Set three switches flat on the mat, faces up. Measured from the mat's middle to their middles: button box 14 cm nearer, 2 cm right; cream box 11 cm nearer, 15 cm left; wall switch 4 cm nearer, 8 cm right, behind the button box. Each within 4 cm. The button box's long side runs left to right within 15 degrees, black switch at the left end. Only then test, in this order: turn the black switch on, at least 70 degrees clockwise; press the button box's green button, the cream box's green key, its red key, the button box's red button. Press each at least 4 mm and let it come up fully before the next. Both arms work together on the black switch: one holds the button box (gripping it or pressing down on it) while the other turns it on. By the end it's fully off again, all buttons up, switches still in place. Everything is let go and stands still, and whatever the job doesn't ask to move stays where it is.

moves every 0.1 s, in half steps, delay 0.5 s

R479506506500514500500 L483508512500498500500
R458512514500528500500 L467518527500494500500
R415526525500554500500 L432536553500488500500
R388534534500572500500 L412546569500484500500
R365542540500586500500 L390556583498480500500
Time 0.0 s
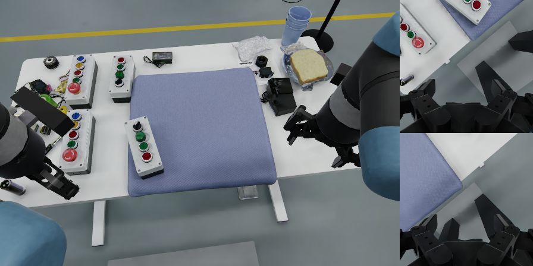C562 R558619303501600500584499445085 L434617288499600501583502444085

R363542541500588500500 L390558585498480498500
R361544541500588500500 L388560586498480498500
R359544541500590500500 L390558585500482500500
R359544541500590500500 L388558584498480500500
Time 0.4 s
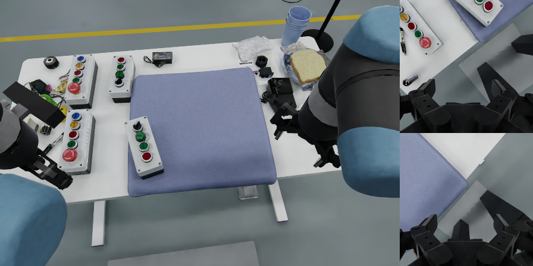C562 R545623306501600500564499423085 L424622296499600501586502449085

R359544541500590500500 L388560584498480500500
R361544539500588502500 L388560584498480498500
R361544539500588502500 L388560584500482500500
R361544539500588500500 L388560584500480500500
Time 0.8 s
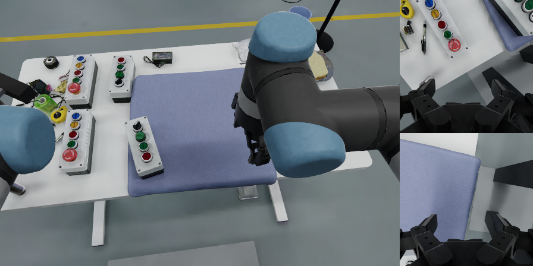C562 R520631314501600500513500401085 L404632312499600501592501460085

R361544541498590500500 L388562584498480500500
R365544540500588500500 L393560581498480498500
R369542538500584500500 L395558579498482498500
R398534527500564500500 L419546560500486500500
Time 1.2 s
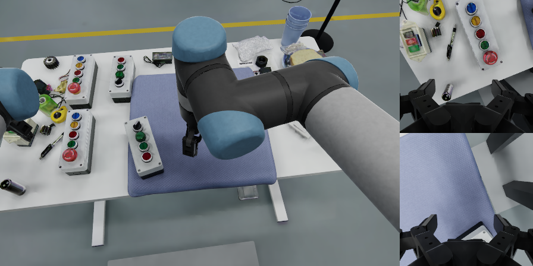C562 R498637321500600500463500407085 L386641326499600500596501471085

R428526518498546500500 L441534542498490500500
R467514506498520500500 L474518517
R486508500498508500500 L489510505
R498504496 L500506496
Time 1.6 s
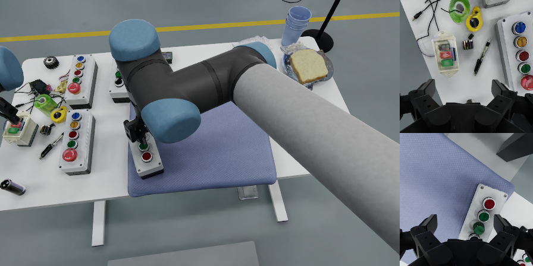C562 R470645330500600501415500447085 L363653344500600500599500484085

R500504496 L500506496
R500504498 L500504498
R500504498 L500504498
L500504498
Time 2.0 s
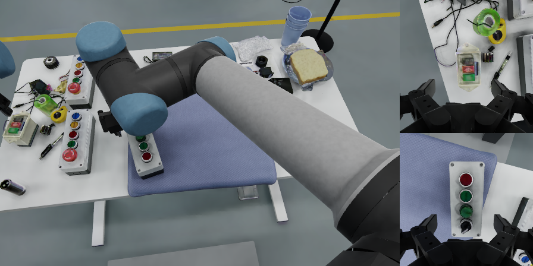C562 R461648333500600500406500465085 L356656350500600500599500488085

L500504498
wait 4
R500520496 L504518498500496500488
R501538494 L508534501500494500488
R501564492 L514560504500490500490
R501574492 L517576506500488500500
R501576494 L514578504500492500500
R498568498 L510568503
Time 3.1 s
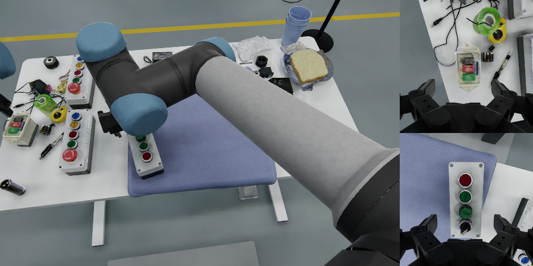C562 R460649333500600500406500465085 L356657349500600500599500489084

R498558500 L504552502
R498550500 L504544502
R500528500500500500489 L502524502500500500486
R500510500500500500489 L502510502500500500486
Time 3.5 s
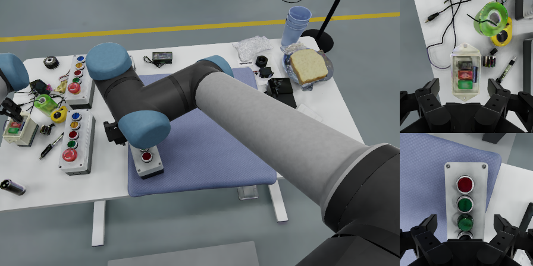C562 R461662331500600500406500465085 L358670350500600499600500496073

R500496500502500500462 L502496502500500500462
R498494500502500500472 L502494502502500500474
R498494500502500500473 L502494502502500500477
R498496500500500500479 L502496504502500500482
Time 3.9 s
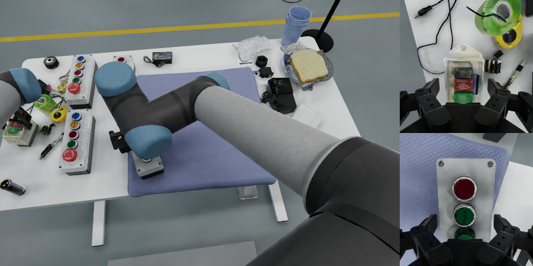C562 R461671331500600500406500465085 L359678350500600499600500496072

R500496502500500500479 L502496502500500500482
R500496502500500500479 L502496502500500500482
R500496502 L502496502
R500496502 L500496504
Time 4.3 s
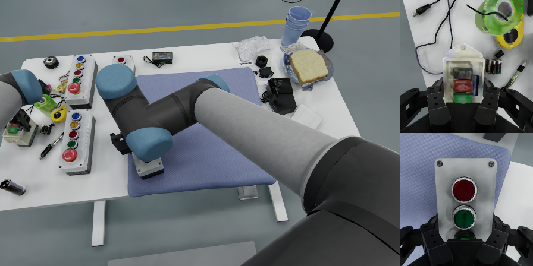C562 R461671331500600500406500465068 L359678350500600500600500496052

R500496502 L500496504
L500496502
hold
hold
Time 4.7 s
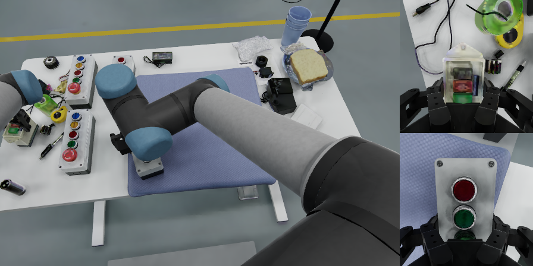C562 R461671331500600500406500465068 L359678349500600499600500496052

hold
R500478500 L502476500
R500458500 L506456501
R528442497502478500490 L514412502
R559442492500456500490 L520384500
R602466485500422500490 L553376494502498500490
R625490481500406500490 L582390487502496500490
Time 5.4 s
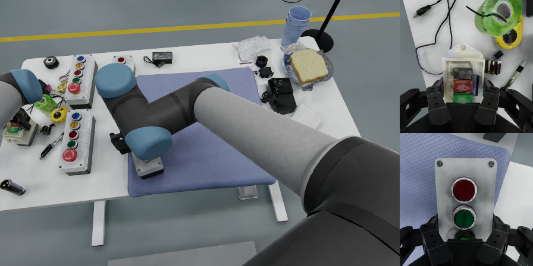C562 R461670331500600500406500465068 L359677350500600499600500496052

R641508479500394500490 L617432477500492500490
R641506481500394500490 L632464470500490500490
R635508481500398500490 L643494463500490500490
R629508480500404500490 L643498465500492500490
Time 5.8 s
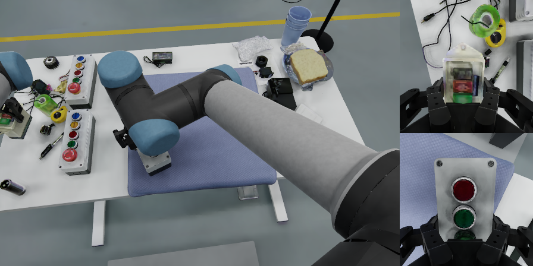C562 R470660330500600500417500444068 L363659350500600500600500496052

R598506485500428500490 L643500465500492500490
R570504489500448500490 L643500465500490500490
R531504495500476500490 L643504463500490500490
R512504497500490500490 L643508465500490500490
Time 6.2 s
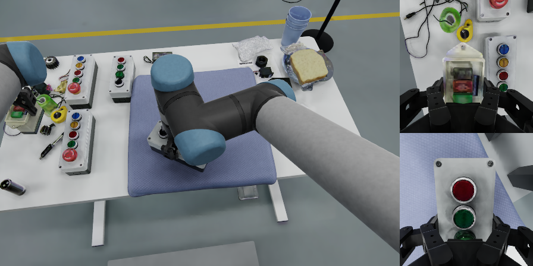C562 R495661326500600500472500404068 L386650345500600500600500502052

R500504498 L643514465500494500490
R502504498 L640518467
R502504498 L640526467
R500504498 L638530467
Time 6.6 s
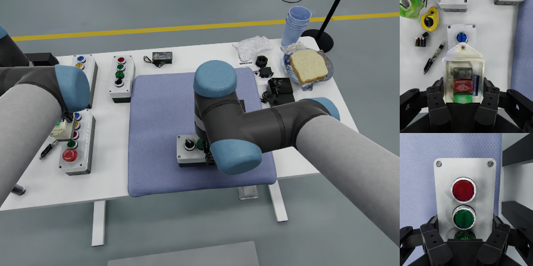C562 R509661324500600500509500400068 L413650338500600500600500508052

L634532466
L630532468
L599526477
L570520484
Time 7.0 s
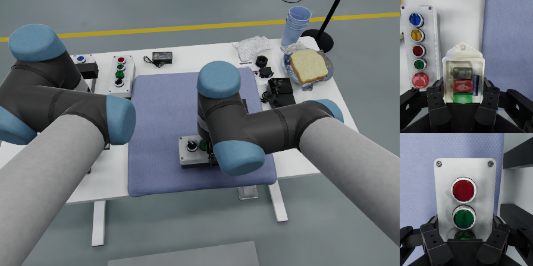C562 R510661324500600500509500400068 L439653333500600500599500510052

L529512491
L511508495
L498506498
L498504498
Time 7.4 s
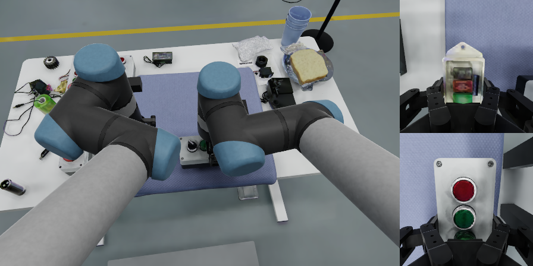C562 R510661324500600500509500400068 L463658327500600500599500510052

L498504498
L498504498
L498504500
hold
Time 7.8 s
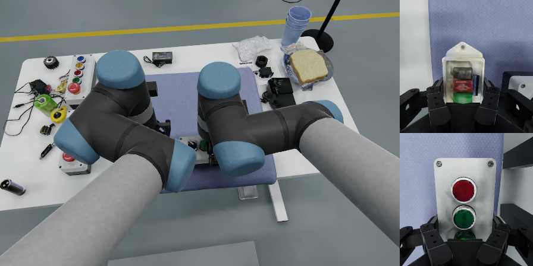C562 R510661324500600500509500400068 L466659326500600500599500510052

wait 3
R500522500 L498522500
R500546500 L500542500
R500552500 L500548500
R500542500 L500538500
R500522500500500500518 L500518500500498500521
R500508500500500500518 L500508500500498500521
R500484500500500500518 L500486500500500500521
R500472500500500500511 L500472500500500500511
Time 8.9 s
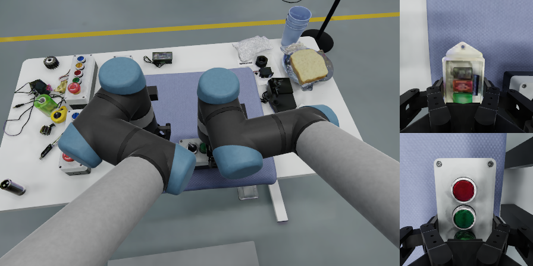C562 R510666324500600500509500400068 L466664326500600500599500510052

R508436505500500500470 L500436500
R515410510500498500469 L500410502
R561426533500484500470 L502410502
R601464553500468500485 L502428502
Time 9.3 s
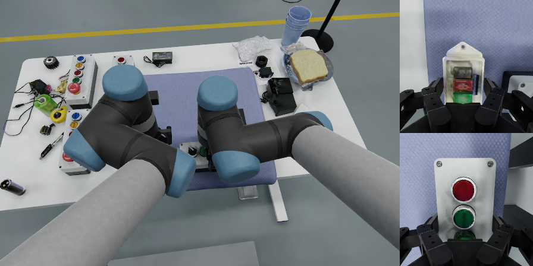C562 R510670324500600500509500400085 L466667326500600500599500511073

R634496567500458500500 L502462502
R634500567502458500500 L500480502
R636504567502460500500 L500494500
R635504569500460500500 L500494500
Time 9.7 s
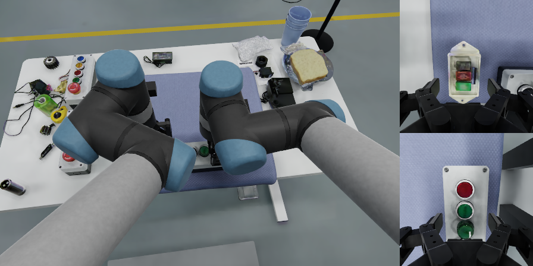C562 R513658325500600500512500401055 L466654326500600499599500511073

R635504569500460500500 L502496500
R636506567500460500500 L502496500
R636506567500460500500
R636506567500460500500
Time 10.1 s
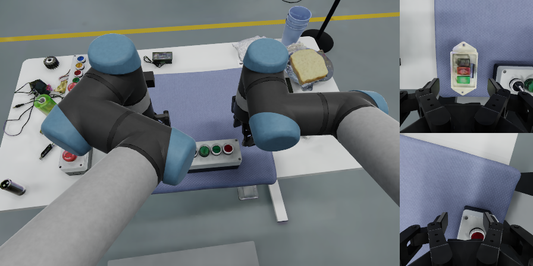C562 R537658337500600500537500407054 L466650326500600500599500511073

R632518567500460500500
R630532564500458500500
R611566554500472500500
R594588544500488500500
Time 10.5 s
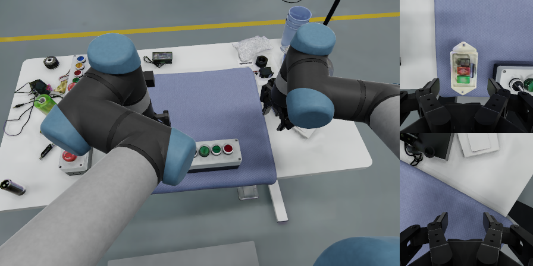C562 R558659348500600500557500418054 L466649326500600500599500511073

R559584527
R538562518
R515528508
R508512503
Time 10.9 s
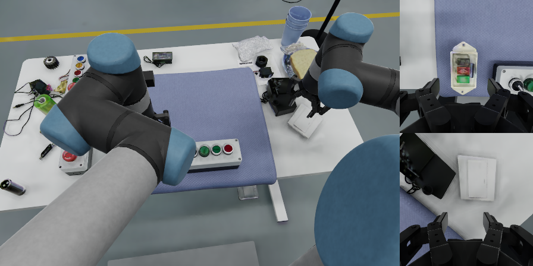C562 R584665361500600500578500437054 L466649326500600500599500511073

R504498500
R504498500
R504498500
R504498500
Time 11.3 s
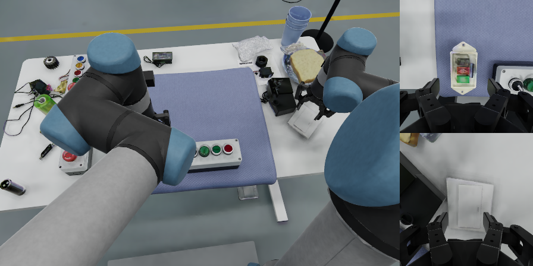C562 R592678365500600500578500437054 L466649326500600500599500511073

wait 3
R506516497500502500500
R511532495500506500500
R509540495
R504536496
R500522496
R500512496
R498504498
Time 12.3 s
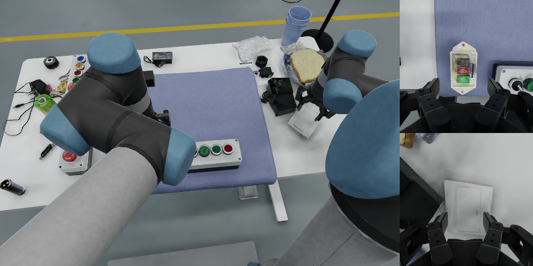C562 R593680364500600500577500436054 L466649326500600500599500511073

R498504498
R498504498
hold
hold
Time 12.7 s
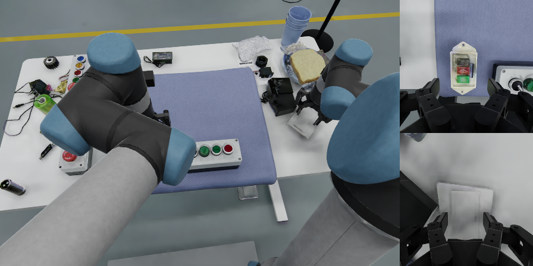C562 R594684364500600500576500435054 L466649326500600500599500511073

hold
R500502500
R502504502
R502504502
R502504502
R502502502
hold
R502502502
R502504502
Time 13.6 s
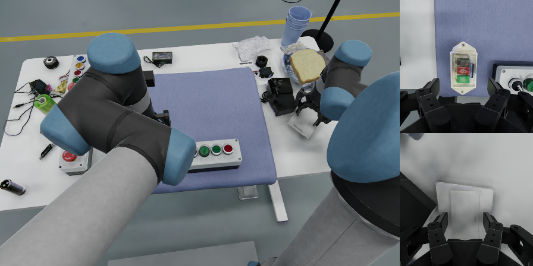C562 R594686364500600499576500435054 L466649326500600500599500511073

R502504502
R502504502
R500504500
R500504500
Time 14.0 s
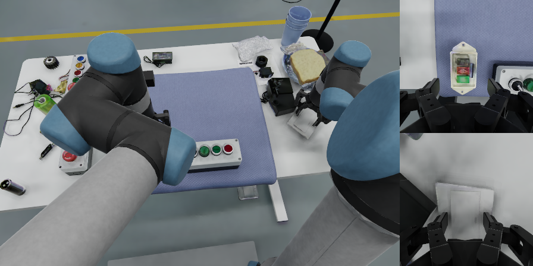C562 R594686364500600499576500435054 L466649326500600500599500511073

R500504500
R500500500
hold
R500498500
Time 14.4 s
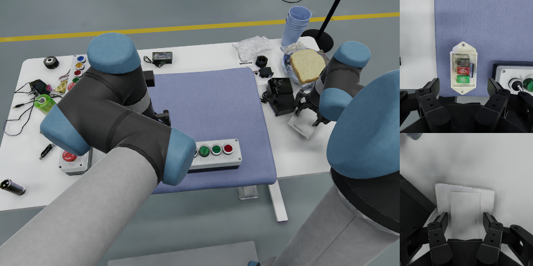C562 R594687364500600499576500435054 L466649326500600500599500511073

R500496500
hold
R500496500
R500494502
R500494502502500498492
R500494502502500498492
